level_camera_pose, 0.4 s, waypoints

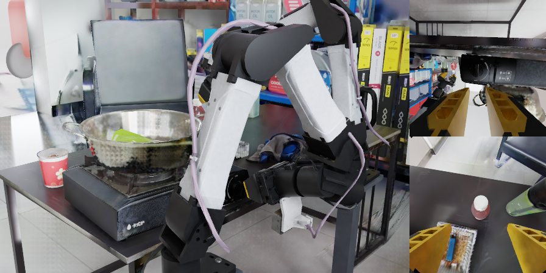R 20 280 1366, -59 72 36, 52 1 85, 94. L 105 362 861, -58 34 74, -76 8 -64, 25. Camera 436, 0 29 96, 100 0 0
R505570592441572536552501585094 L526590465442534574424508436025

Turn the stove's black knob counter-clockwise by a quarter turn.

L525593465442528577420499440024
